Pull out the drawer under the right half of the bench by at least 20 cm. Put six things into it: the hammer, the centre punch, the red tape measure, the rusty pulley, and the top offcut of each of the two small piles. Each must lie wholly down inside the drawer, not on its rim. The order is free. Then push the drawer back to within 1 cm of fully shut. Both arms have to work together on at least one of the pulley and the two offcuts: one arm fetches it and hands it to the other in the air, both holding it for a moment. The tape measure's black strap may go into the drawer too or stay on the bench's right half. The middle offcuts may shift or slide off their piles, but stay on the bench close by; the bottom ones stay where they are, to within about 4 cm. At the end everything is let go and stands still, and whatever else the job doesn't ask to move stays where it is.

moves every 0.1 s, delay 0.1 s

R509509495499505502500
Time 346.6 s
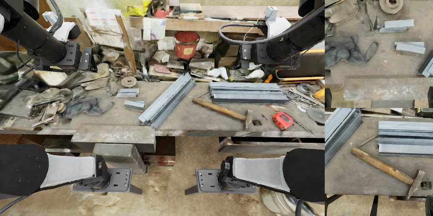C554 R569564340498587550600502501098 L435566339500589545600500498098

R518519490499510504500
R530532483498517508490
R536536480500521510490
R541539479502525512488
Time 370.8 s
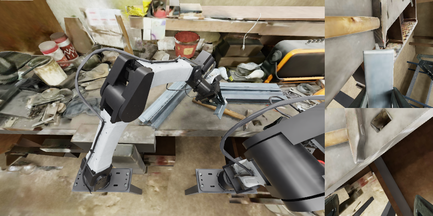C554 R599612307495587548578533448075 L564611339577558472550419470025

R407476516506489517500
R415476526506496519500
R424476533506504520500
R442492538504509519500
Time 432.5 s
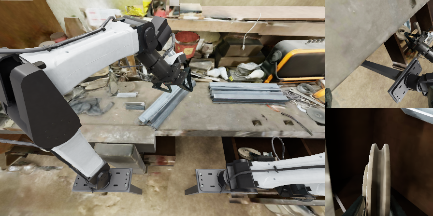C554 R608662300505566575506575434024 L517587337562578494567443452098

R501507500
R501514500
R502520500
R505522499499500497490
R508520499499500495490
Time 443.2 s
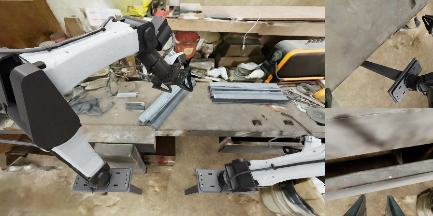C554 R645646304518568571598496479022 L517587337563578494567443452098

R484487473490503509500
R487496475490503508500
R489502476490503506500
R491505478490503505500
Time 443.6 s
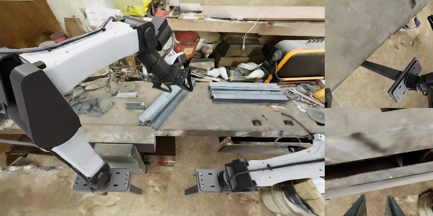C554 R643642303516569571598499480022 L517587337563578494567443452098

R493506478490503504500
R495505478490504504500
R495505478490504504500
R496505480490503503500
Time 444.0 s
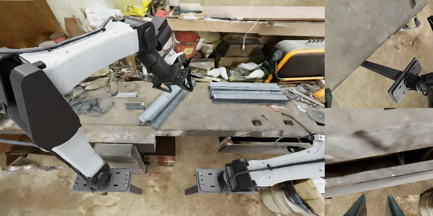C554 R642641301515569571598500479022 L517587337563578494567443452098

R497507485491502503500
R497508489492501502500
R498507492494501502500
R499505494496501501500
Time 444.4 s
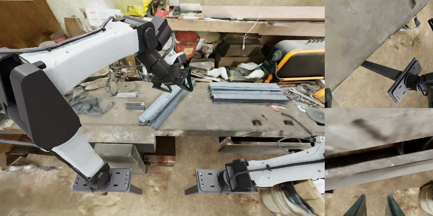C554 R641642298514574566597501478022 L517587337563578494567443452098

R500503497
hold
hold
hold
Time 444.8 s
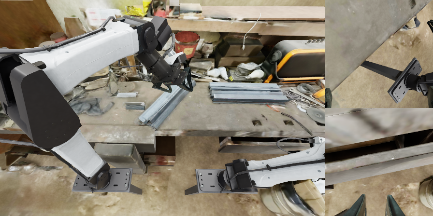C554 R641643297514575564597501477022 L517587337563578494567443452098

hold
hold
hold
hold
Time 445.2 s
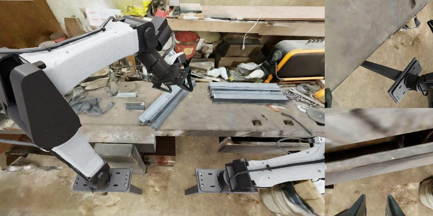C554 R641643297514575564597501477022 L517587337563578494567443452098

hold
hold
hold
hold
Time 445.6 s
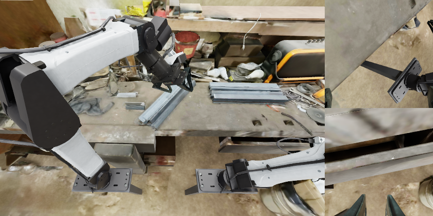C554 R641643297514575564597501477022 L517587337563578494567443452098

hold
hold
hold
